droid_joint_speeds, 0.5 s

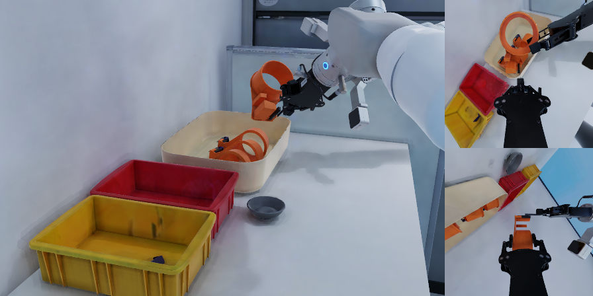R joints 49 69 -66 -91 -76 -11 -29, 529 -191 213, 61 77 -16, -54 56 62, 53. L joints -78 24 81 -99 -80 51 24, 509 -90 199, 56 -50 -67, -79 -56 -24, 1. Camera 339 814 453, 30 -89 -35, -95 -32 0

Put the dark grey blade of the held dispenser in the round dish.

[0.00, 0.00, 0.00, 0.01, 0.00, 0.00, 0.01, 0.83, -0.11, 0.11, 0.03, -0.16, -0.19, 0.00, 0.10, 1.00]
